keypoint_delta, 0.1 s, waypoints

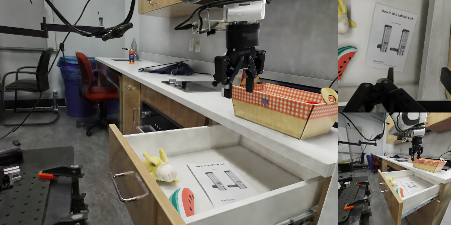R 184 103 564, 12 99 11, 86 -16 48, 70. Camera 207, 2 28 96, 100 -6 0

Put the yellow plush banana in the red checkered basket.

R439540499491492465464515492
